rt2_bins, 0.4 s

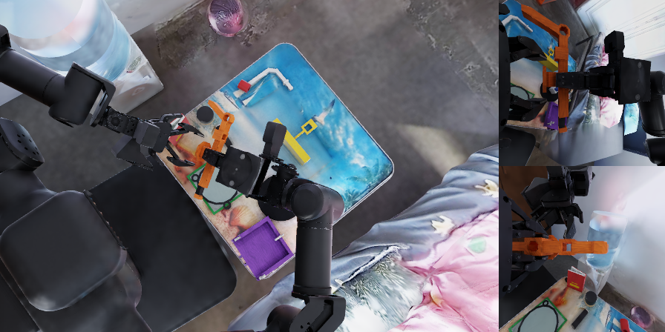R 342 33 337, -36 78 -51, 38 -37 -85, 28. L 322 73 331, 50 -72 -48, -86 -49 -16, 67. Camera 313 -153 1497, 7 9 -99, 78 -62 0

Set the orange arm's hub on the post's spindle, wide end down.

0 128 128 128 128 128 128 255 124 133 131 128 128 128 90
